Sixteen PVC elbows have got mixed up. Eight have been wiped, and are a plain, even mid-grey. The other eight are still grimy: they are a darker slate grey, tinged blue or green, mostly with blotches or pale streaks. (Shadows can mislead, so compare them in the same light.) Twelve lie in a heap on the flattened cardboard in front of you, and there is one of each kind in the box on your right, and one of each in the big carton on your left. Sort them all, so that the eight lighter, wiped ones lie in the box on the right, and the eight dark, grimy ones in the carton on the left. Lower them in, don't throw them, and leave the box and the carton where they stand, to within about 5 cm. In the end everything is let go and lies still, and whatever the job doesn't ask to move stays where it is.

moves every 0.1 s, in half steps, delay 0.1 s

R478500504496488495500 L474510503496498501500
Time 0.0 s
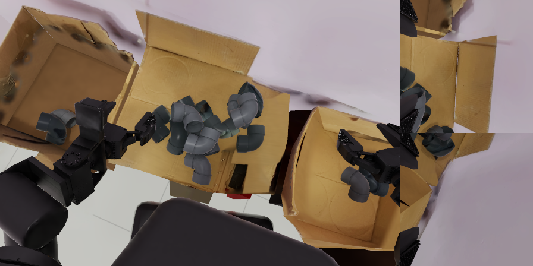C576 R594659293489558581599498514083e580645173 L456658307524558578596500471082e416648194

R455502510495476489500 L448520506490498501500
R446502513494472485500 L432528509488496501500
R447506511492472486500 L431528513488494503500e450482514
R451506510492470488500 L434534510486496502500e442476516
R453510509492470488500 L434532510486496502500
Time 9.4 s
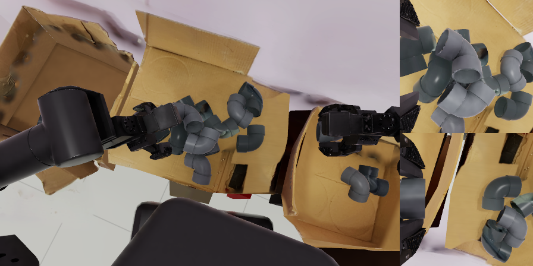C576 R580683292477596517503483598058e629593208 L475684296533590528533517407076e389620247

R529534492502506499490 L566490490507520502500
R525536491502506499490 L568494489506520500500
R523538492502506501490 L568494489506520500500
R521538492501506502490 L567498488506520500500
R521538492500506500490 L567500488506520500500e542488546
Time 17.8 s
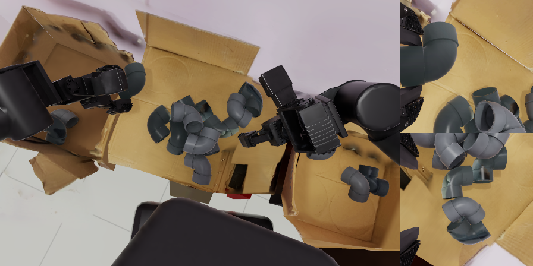C576 R535675295478594526587507548082e611613238 L445683327536584540523534409058e374591244

R452500505495514505500 L440530529499494502490
R452500507497514503500 L444530530501494502490e501518496
R452502505497512503500 L446534530500494500490e504520499
R452502505497512503500 L446536530500494500490
R451502503497512503500e477500523 L446534531500494500490
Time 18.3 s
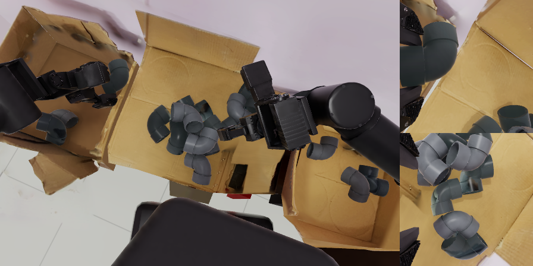C576 R521675297478594526593512536082e603618243 L429692336533585542528534410058e375594243

R451502501495512505500e479496522 L450538530500494500490
R451500503497512505500 L452542530500494500490
R449500504497512503500 L460550528500494500490
R451502503497512503500 L468556528500494500490
R455504502497510503500e477494523 L486556523
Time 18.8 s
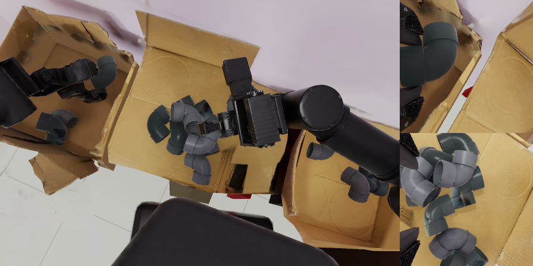C576 R508675298477594526596516524082e596620248 L418702344531584544533534412058e378599247

R463504502497508503500e484486523 L497550518501496502490
R472500504498506501500 L503542512
R482500501 L504524505
R485500500498502501500 L504518505500498500490
R486500502499504502500e498480515 L505518509
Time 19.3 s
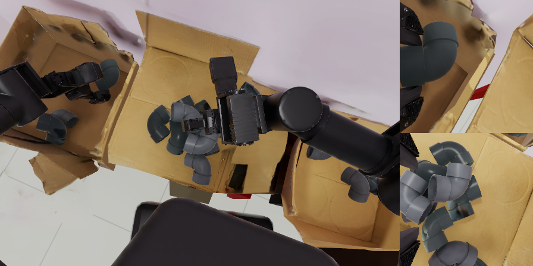C576 R501676298477594525597518518082e592620252 L417712346530585544534534412058e383605252

R484500502e500476516 L508520506
R492500502500502500500 L505516505
R490500501 L503514503500498500490
R490500501500502500500 L503512503
R492500500e497480513 L503512503
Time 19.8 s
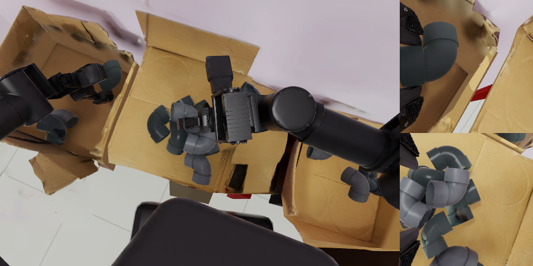C576 R498676299477594525597520515082e591617255 L418716348529585545535534413058e386608253

R492500500500502500500e500476516 L504510505
R494500502 L504510505
L503506503
hold
hold
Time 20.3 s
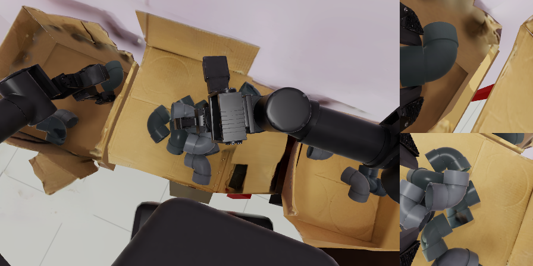C576 R496676299477594525597519514082e590614257 L419719349529585545536534413058e387609254

hold
R493526504504494499500 L501526496
R487554506510486497500 L499552490
R487568504508486498500 L500568485
R486566508506488498500 L498568492
R489556511501494498500 L499556498
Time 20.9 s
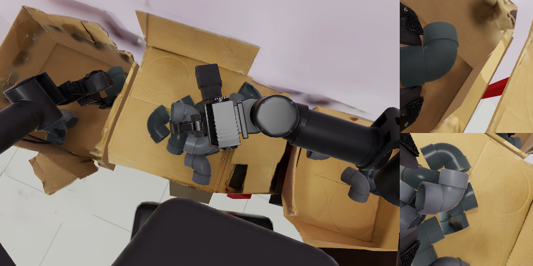C576 R493685301476592530596518524082e588616257 L419728348529584545536534413058e392615256

R491548507 L499548496
R494536508500500500484 L498534499
R497528503500500500484 L499526498
R498514501498500501460 L500510500500500500514
R499506498498500501460 L500502500500500500514
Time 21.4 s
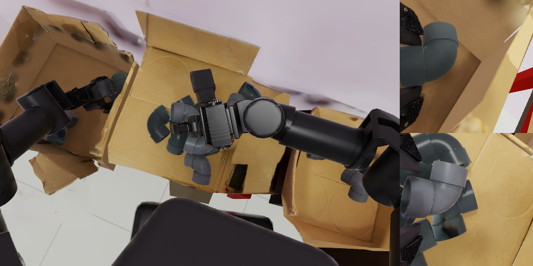C576 R491695304475592530595517525069e584619257 L418738347529585545536534413058e400622258

R501502498500500500460 L501498502500500500512
R501500498499500498460 L499500502500500500506
R501500498499500498460
R500500500500500500460
hold
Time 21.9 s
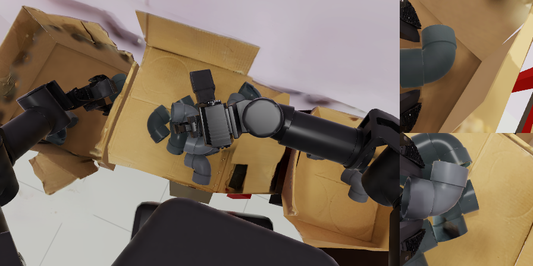C576 R491695303476593529595517525060e584619257 L418738347529585545536534413071e400623258

hold
R506472498 L492472492
R512444497 L483444484
R524444497 L479428483
R535460492e536496482 L491428482
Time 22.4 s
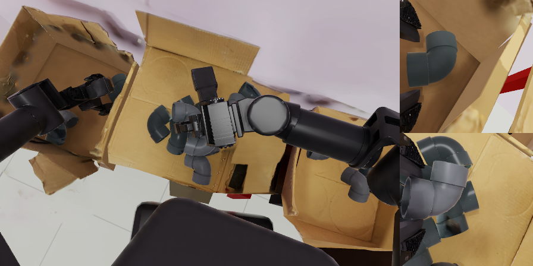C576 R493689302476593528595517525060e586617257 L416731345529585545536534413071e392617255

R540470487502502499490e537500477 L497430482
R535476484 L500430484
R537482485502502499490 L500430485e461462465
R540484487 L503426487e465464464
R522488490 L501454489
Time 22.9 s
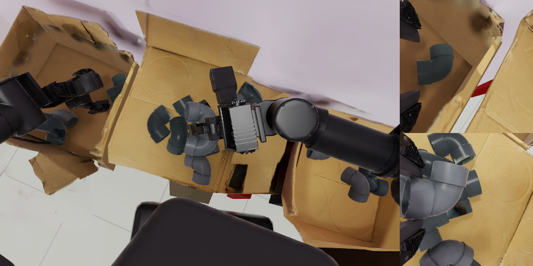C576 R503683299477593530596516524060e596615252 L416713340529585545535534413071e380604247

R525490491502502499490 L503456487
R534490486 L507442481
R542488486504502499490 L506426486
R525490491 L504452493
R524492489 L516456489500498500510
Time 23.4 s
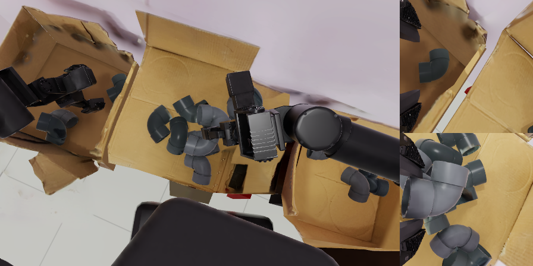C576 R512680296478592532596514523060e603613247 L417699337529585545535534413071e375596241

R536490486502502499490 L528450480496496501510
R544490486 L537438484499498498508
R547490481502504499490 L543444484500498500506
R557490480504504499490 L548452480
R537492485 L538468487
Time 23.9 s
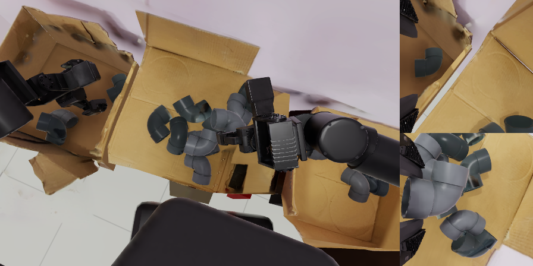C576 R523679292480592534597513521060e611610240 L425687332527586544538532413081e373592239

R537492484502502499490 L537476490499498498500
R550492480 L547476483498496501500
R566492477503504497490 L570472483498498499500
R564492478503504497490 L570476483
R561494475504502499490 L569480485498498501500
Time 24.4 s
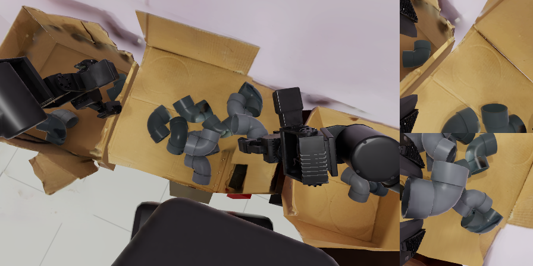C576 R536677287482592536598511519060e621603228 L438681327526586543540531414082e374592242

R564494476503504497490 L572484482
R563494474503504497490 L574484483e527534536
R562494477 L572490484498498499500e531540537
R565496474503504497490 L574496482
R566496475503504497490 L574496483498498499500
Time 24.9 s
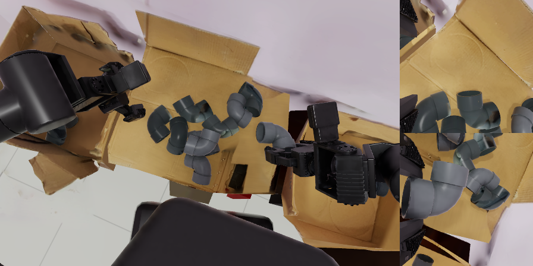C576 R554676281485591540598509517060e628592212 L455677323525587543542530414082e381599251

R561498475502504499490 L572498482
R566500475503504497490 L572498482496498499500
R565502474503504497490 L570500483
R563504472 L572500484498498499500
R563508472501504498490 L571504480496498501500
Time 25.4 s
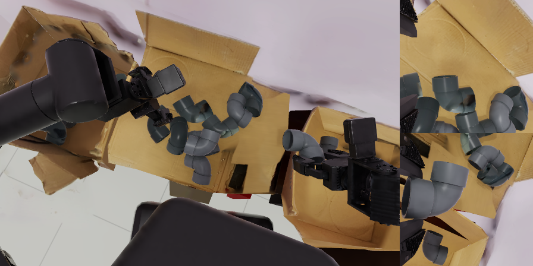C576 R571676275488590543599506514060e630579196 L473676320523588542543529415082e393608262

R565510474503506497490 L571504478496498499500e557514540
R560516471e491446467 L571506478496498499500e550500538
R563520472501504498490e489450476 L566506482496498501500
R564528476501504496490 L571510478
R560534475501506498490 L568512477498498501500
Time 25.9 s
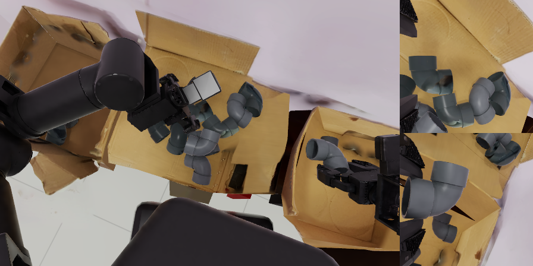C576 R587679269491588546599504511060e629568187 L491677315522589540545527415082e408614271

R550546478 L565516474496496501500e549496528
R542558478501504498490 L564520470e547490526
R529566484501504498490 L555526474
R519570484500504500490 L555534468496498501500
R512566490502504499490 L546540464
